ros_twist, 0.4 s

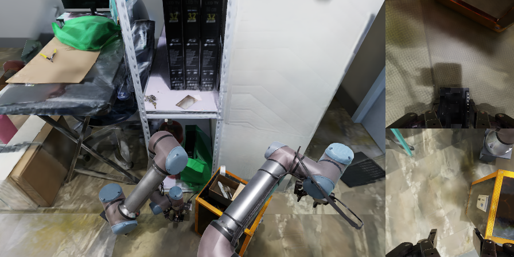R 390 -509 602, 0 0 -100, -17 99 0, 56. L 235 67 11, 0 -1 -100, -90 -43 0, 46. Camera -258 -392 1472, 59 41 -70, 58 -82 0

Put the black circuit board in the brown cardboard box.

right_twist: {linear: {x: 0.000, y: 0.000, z: 0.000}, angular: {x: 0.00, y: 0.00, z: 0.00}}
right_gripper: {position: 0.056}
left_twist: {linear: {x: 0.014, y: -0.004, z: 0.183}, angular: {x: -0.02, y: 0.00, z: -0.08}}
left_gripper: {position: 0.006}
